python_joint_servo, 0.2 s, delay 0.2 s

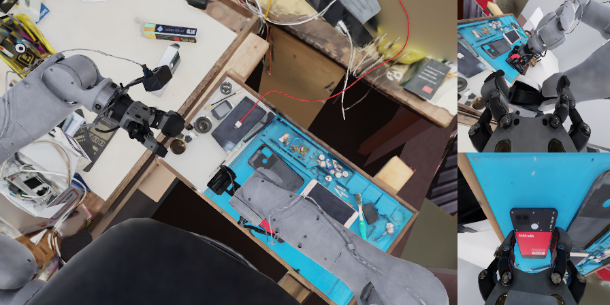R joints -20 -73 -14 -88 -31 4 72, 320 -28 5, 5 -2 -100, 98 -20 6, 72. L joints 73 -37 -67 -87 -29 -53 -72, 332 195 223, -4 -97 -23, -69 -15 71, 95. Camera 192 -13 1028, 21 11 -97, 47 -88 0
right.servo_j([-0.344, -1.279, -0.248, -1.529, -0.545, 0.073, 1.259])
right.gripper.move(0.072)
left.servo_j([1.272, -0.651, -1.170, -1.515, -0.510, -0.920, -1.265])
left.gripper.move(0.095)

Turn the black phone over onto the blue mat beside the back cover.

right.servo_j([-0.346, -1.274, -0.254, -1.524, -0.546, 0.067, 1.246])
right.gripper.move(0.087)
left.gripper.move(0.096)
